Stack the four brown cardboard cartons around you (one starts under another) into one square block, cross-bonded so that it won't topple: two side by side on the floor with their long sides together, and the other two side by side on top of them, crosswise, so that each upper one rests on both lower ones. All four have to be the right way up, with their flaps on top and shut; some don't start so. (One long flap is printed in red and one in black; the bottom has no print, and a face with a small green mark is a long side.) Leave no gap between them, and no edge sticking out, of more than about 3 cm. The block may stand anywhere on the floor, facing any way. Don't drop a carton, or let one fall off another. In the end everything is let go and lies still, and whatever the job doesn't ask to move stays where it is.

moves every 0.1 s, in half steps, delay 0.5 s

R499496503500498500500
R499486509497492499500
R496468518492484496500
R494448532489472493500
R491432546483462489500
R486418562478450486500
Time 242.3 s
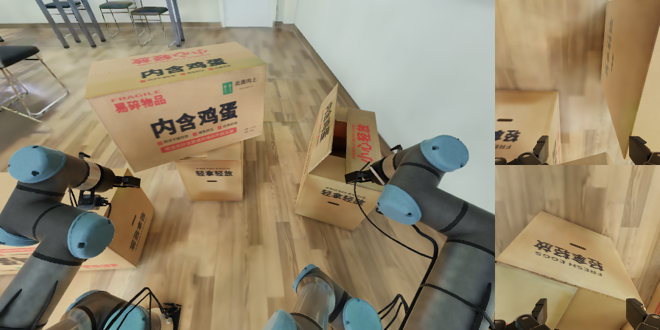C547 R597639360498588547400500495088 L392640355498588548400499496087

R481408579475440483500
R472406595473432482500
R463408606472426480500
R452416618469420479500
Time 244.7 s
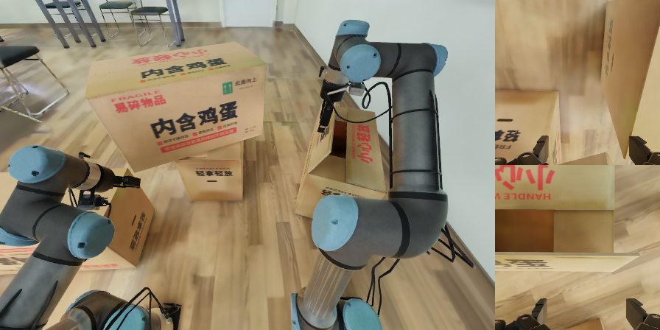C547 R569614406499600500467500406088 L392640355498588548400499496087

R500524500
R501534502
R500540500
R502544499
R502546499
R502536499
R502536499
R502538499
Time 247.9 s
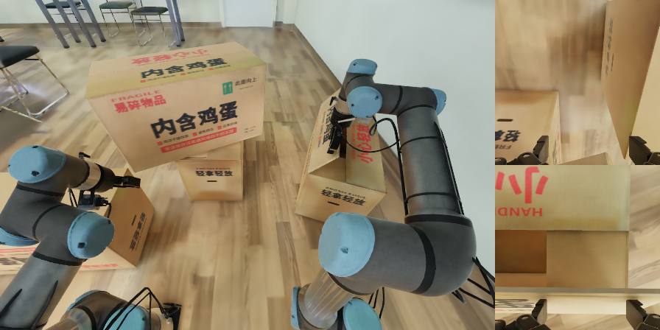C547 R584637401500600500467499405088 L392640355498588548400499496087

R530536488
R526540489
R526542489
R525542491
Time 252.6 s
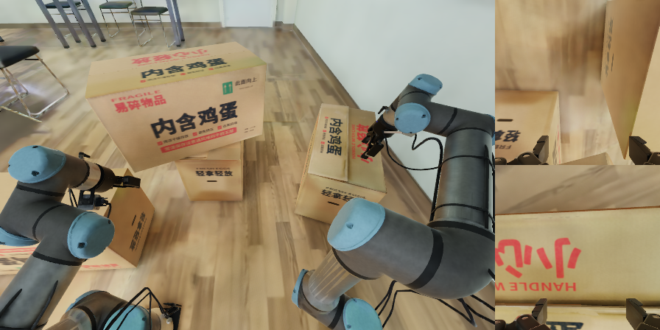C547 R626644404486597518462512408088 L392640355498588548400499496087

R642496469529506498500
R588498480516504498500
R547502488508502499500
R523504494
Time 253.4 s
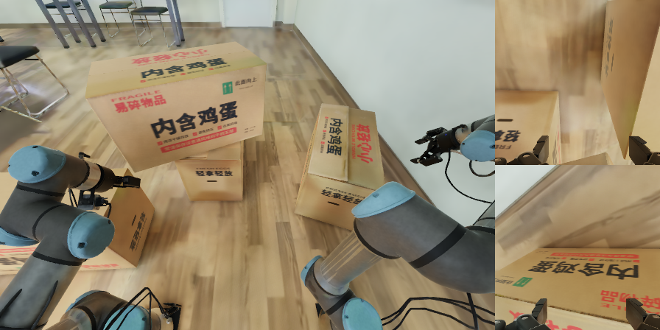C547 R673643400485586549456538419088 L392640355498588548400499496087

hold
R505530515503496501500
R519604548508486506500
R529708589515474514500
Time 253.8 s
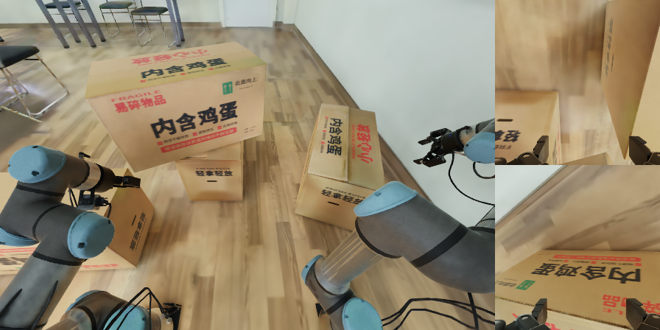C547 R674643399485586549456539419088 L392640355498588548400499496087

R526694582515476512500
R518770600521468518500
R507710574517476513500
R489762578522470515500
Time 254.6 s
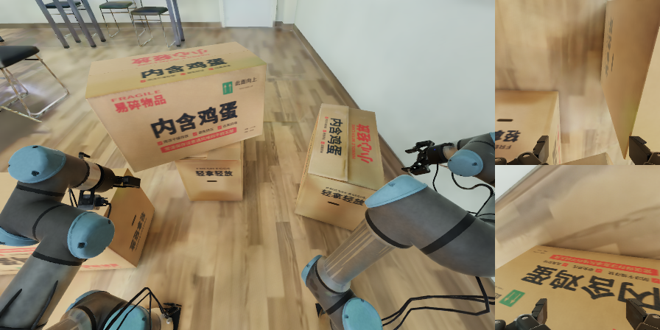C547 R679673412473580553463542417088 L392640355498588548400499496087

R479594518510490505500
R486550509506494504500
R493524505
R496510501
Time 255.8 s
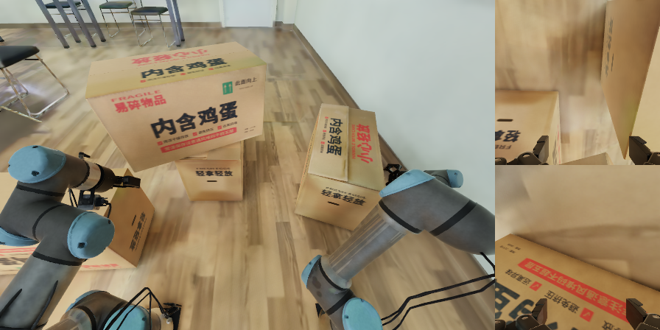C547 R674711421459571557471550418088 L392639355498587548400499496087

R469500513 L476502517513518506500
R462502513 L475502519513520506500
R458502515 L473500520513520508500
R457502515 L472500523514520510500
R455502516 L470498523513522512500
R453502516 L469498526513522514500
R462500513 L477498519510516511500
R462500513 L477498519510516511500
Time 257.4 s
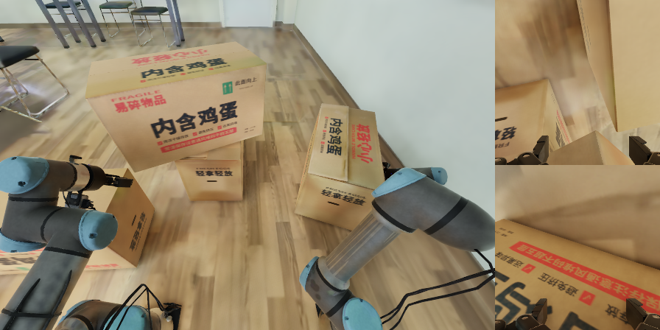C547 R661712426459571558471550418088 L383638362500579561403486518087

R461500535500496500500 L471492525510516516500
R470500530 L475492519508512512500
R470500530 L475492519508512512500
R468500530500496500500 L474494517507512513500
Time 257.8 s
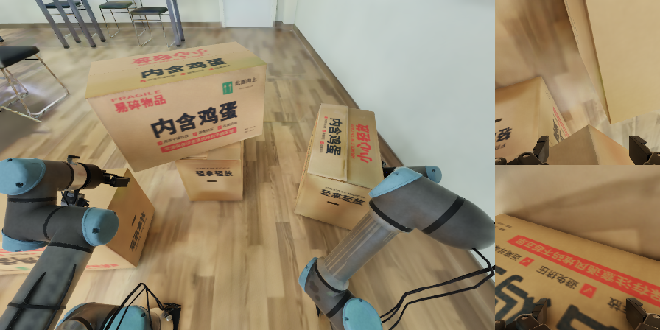C547 R657712428459571558471550418088 L380638365499577564405480523087

R467500533 L471494521507514514500
R465500533500494500500 L469492521508514516500
R464500536 L469490521508516516500
R469502532 L472490518507514514500
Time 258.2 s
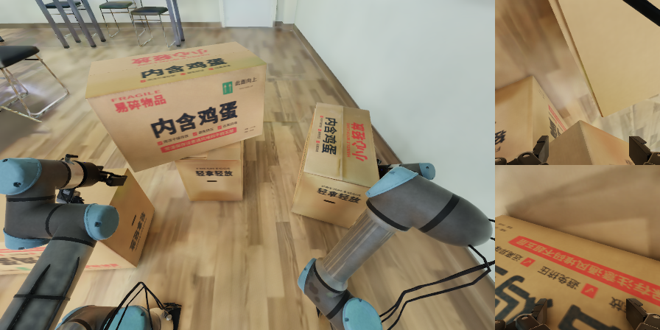C547 R653712431459571557472550418088 L377637367499575566407474528087

R466502531500496500500 L472490518507512514500
R466502531500496500500 L471488521508512512500
R465500533500494500500 L471488521509512514500
R463500534 L469488521509512514500
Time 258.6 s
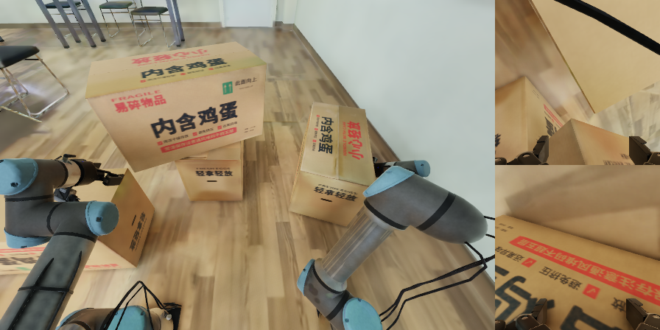C547 R649712435457571556474550417088 L373636370498572569411467532087

R461500535 L469486521509514514500
R461500535500494500500 L469486521509514514500
R461500535 L470486523509512514500
R461500535 L471486525509512514500
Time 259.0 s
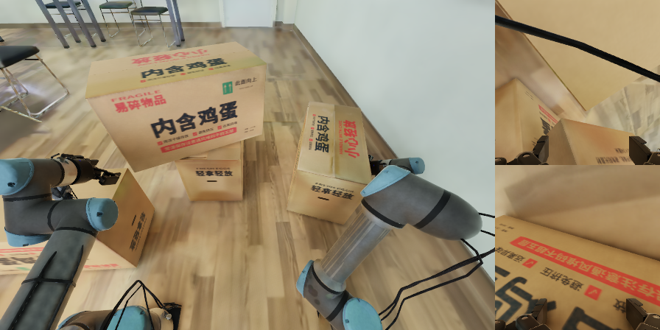C547 R645712439456571555475550417088 L370635372498570571415461536087

R459500535500494500500 L471486527509512514500
R459502533 L472486529508512512500
R459502533 L472486529508512512500
R459502533500496500500 L472486529507510513500
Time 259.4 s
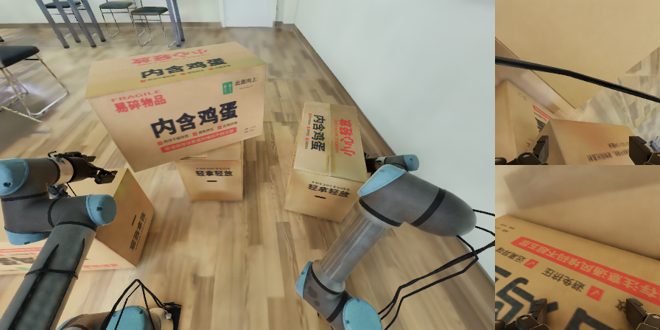C547 R641712443455571555477550416088 L367633375498567574420455539087

R461500533502496499500 L474488528507510513500
R461500533502494499500 L474488528507510513500
R459500533 L474488530508510512500
R459500533 L477488531508510512500
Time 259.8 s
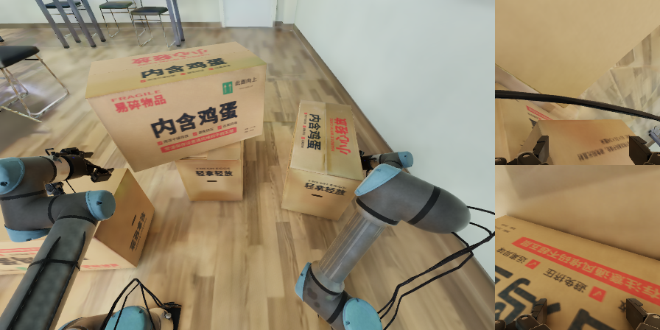C547 R636712447454571554478550416088 L363632378498565576424449541087

R459500533500494500500 L477488531508510512500
R459500533 L478490533508508510500
R459500533 L478490533506508511500
R458502532499494498500 L478490533506508511500
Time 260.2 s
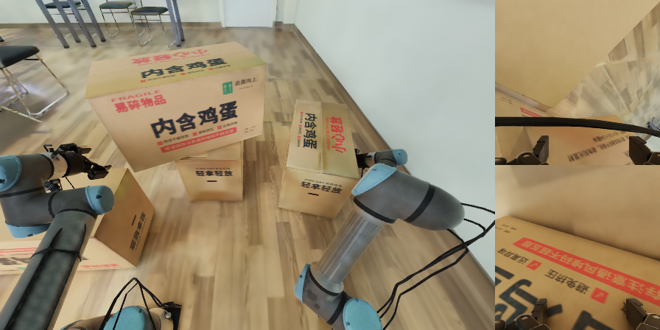C547 R632712450453571553480550416088 L360630381498562578429444543087

R463502528 L480490528505508509500
R463502528 L480490528505508509500
R463502528500496500500 L481492530505508509500
R461500528 L481492532506508511500
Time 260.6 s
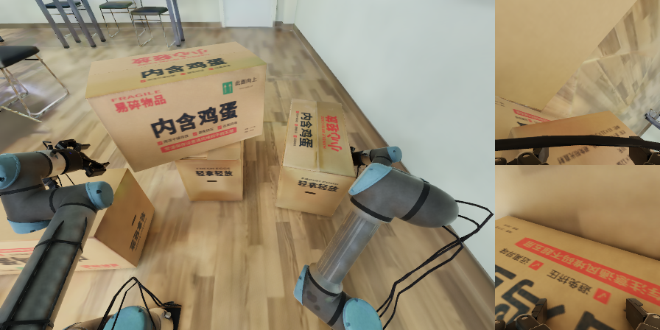C547 R627711454452571552481550415088 L358629385499560580433440544087

R459500529500496500500 L480492533506508511500
R457500530 L480492534506508511500
R456500532500494500500 L480492534508508510500
R456500532 L480492534508508510500
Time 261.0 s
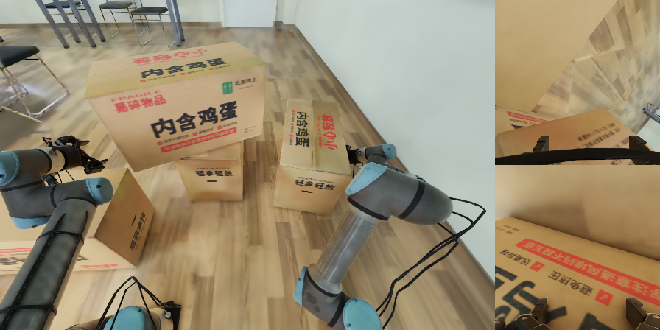C547 R623712458452571551483550415088 L355628388499558581437436545087

R461502528 L483492529505506509500
R461502527500496500500 L483494529505506509500
R461502527500496500500 L483494531506506511500
R461500527 L482494534506508511500
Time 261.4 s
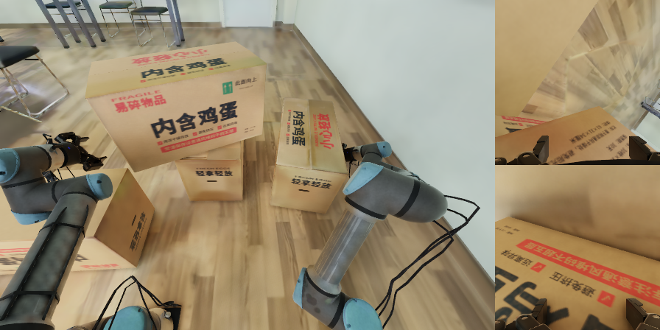C547 R618712461451571551484550415088 L353627392499556583441433545087

R459500527500494500500 L480494534506508511500
R457500530 L480492534506508511500
R457500530 L480492534504508511500
R455502528500494500500 L481492536504508511500
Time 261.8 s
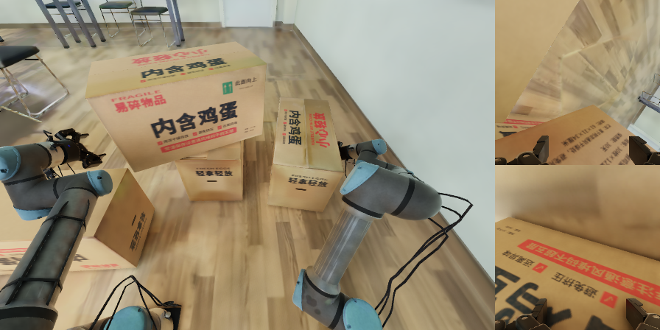C547 R614712464450571550486550414088 L351627396500554584445430545087

R460502525 L483494531504506511500
R460502525 L483494531504508511500
R460502525500496500500 L483494531504508511500
R458502525 L482494534504508511500
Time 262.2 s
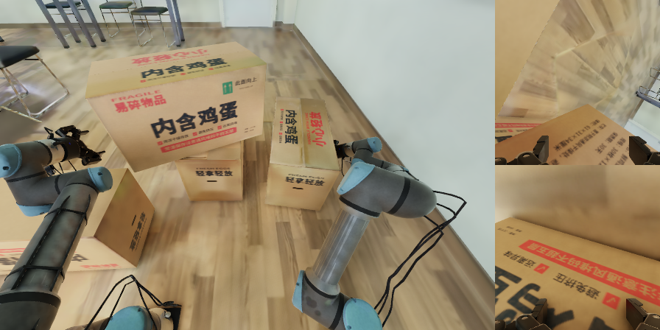C547 R609712468449571549487550414088 L349626400500552585450426545087

R457500528500494500500 L482494534504508511500
R457500528 L483494536505508513500
R455500528 L483494536505508513500
R456502526500494500500 L482494534505508513500
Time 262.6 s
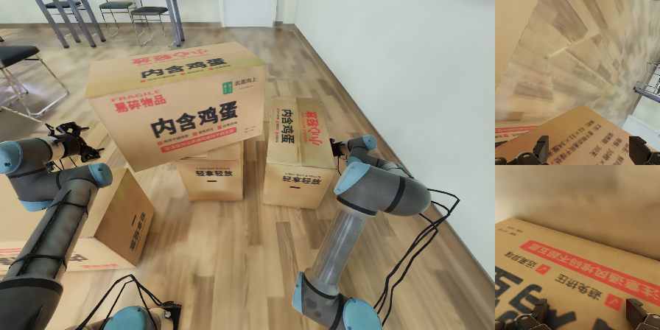C547 R604712470448571548489550414088 L347625404500551586455423545087

R459502523 L483494531504508511500
R463502521 L485494529504508511500
R464502519 L486494526503506509500
R468502518 L488496525503506509500
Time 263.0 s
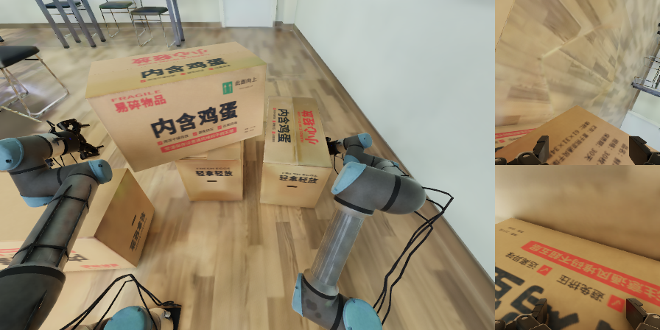C547 R600712474447571547491550414088 L345625408501549587460420546087

R470502517500496500500 L489496523503506509500
R472500516 L488496521503506508500
R476500515 L490496518503506508500
R477500512 L491496516500504506500
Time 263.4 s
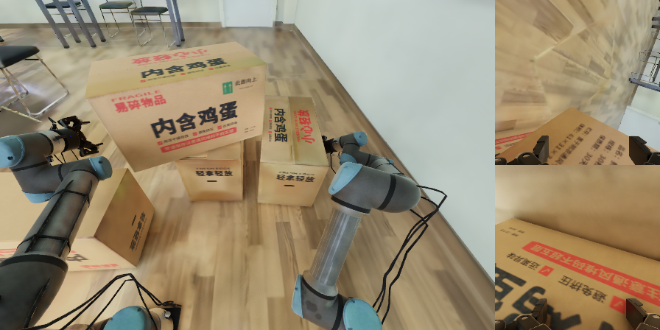C547 R595712476447571546492550414088 L343624412501548588466418546087

R479502512 L493496515500504506500
R480502509 L492496513500504506500
R482502508 L494498513502502506500
R484502508 L493498511
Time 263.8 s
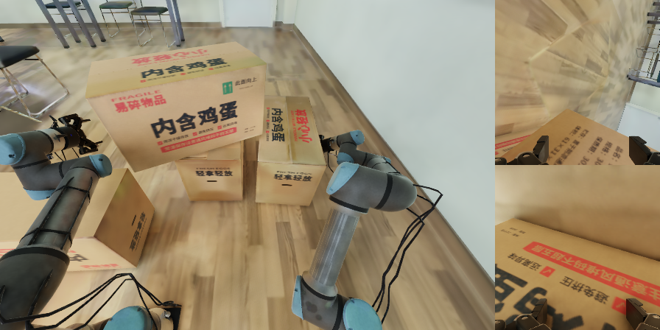C547 R592712478446571545493550414088 L342624414502547588470416545087

R484502508500498500500 L493498511501502504500
R486500507 L495498510
R487500507 L494498508501502504500
R487500507 L494498508
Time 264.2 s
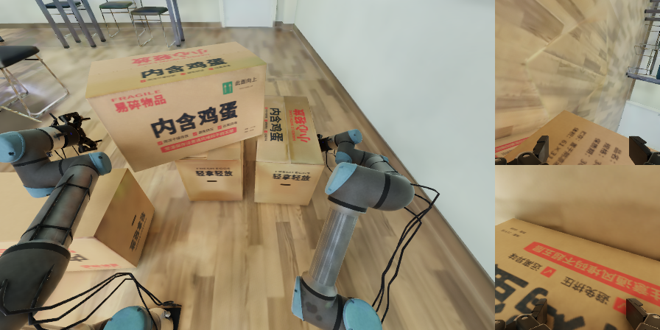C547 R590712479446571545493550414088 L341623416502547588473415546087

R489502506 L496498508
R489502506 L496498508501502504500
R489502506 L496498506
R489502506 L496498506
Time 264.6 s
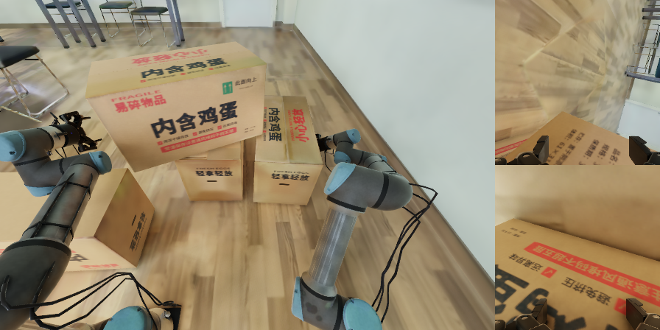C547 R589712480446571545494550414088 L340623417502546589474415545087

R489502504 L496498506
R489500504500498500500 L496498506501502502500
R489500504 L496498508
R489500506 L496500508501502504500
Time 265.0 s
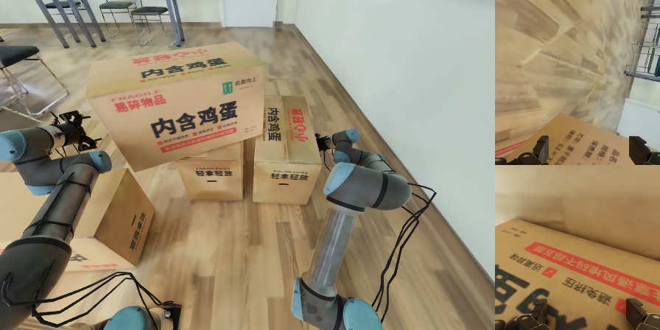C547 R588712481446571545494550414088 L340623418502546589476414545087

R491502505 L496500506
R492502503 L498500505
R494502502 L497500503
R494502502
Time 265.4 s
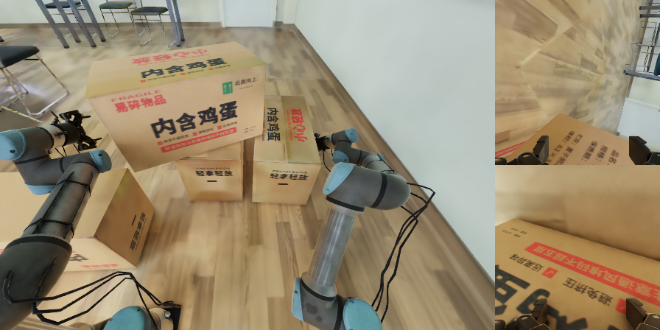C547 R587712481446571545494550413088 L340623419502546589477414545087

R496502501
hold
hold
hold
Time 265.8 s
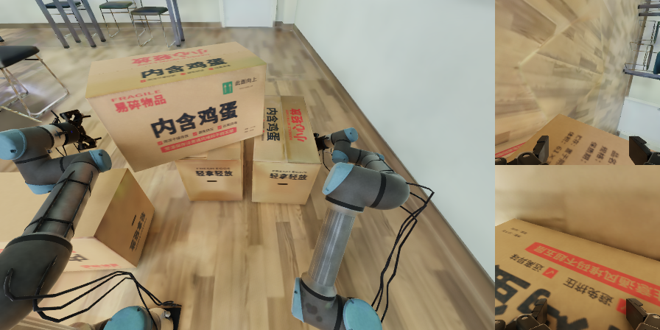C547 R586712482445571544494550413088 L339623419502546589478413545087

hold
hold
R489498506500498500500
R479498512
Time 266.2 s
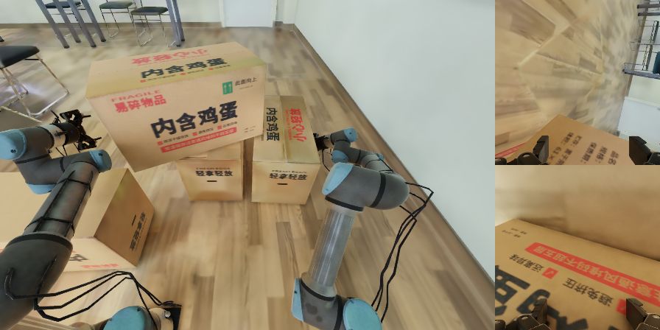C547 R585712482445571544495550413088 L339623419502545589478413545087

R470498517500496500500
R463500521
R460500525500496500500
R458500525
R460500525500496500500
R459500523
R459500523500496500500
R457500523
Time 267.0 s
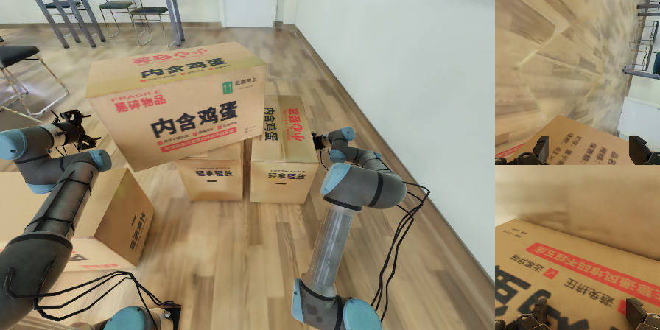C547 R582712484445571543496550413088 L339623419502545589478413545087

R457500523500494500500
R457500523
R457500523
R457500523500496500500
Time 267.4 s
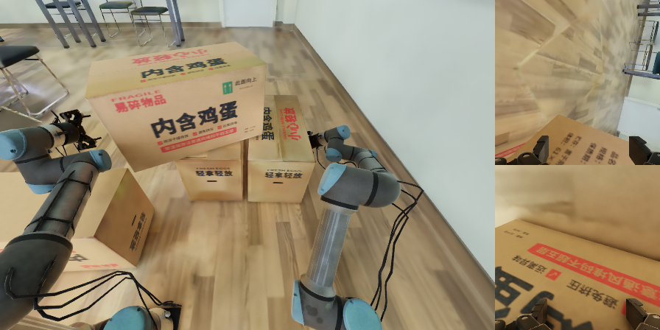C547 R577712487444571543497550413088 L339623419502545589478413545087

R463500521
R468500518
R479500512
R486500507
